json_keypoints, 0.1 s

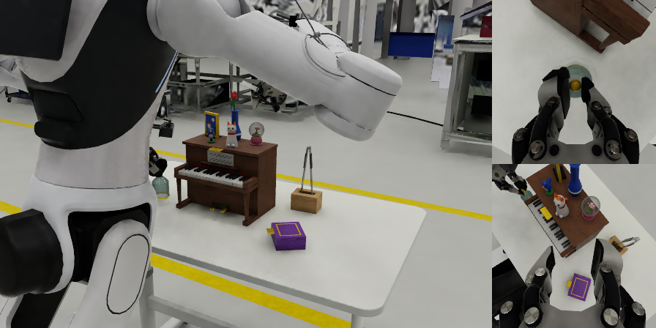R 374 -149 340, 43 63 -65, 82 -57 0, 50. L 354 201 98, 34 -46 -82, -81 -59 0, 14. Camera -658 -730 565, 81 50 -31, 52 -85 0
{"right": {"points": [322.0, -223.9, 417.9, 345.2, -128.9, 340.1, 402.8, -168.4, 340.4]}, "left": {"points": [313.5, 256.9, 196.7, 339.9, 191.1, 98.5, 367.7, 211.2, 98.5]}}

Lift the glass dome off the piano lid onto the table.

{"right": {"points": [341.7, -211.7, 399.8, 363.7, -113.6, 322.8, 429.0, -161.7, 322.8]}, "left": {"points": [313.4, 257.0, 189.7, 345.1, 194.9, 91.4, 362.1, 207.2, 91.4]}}
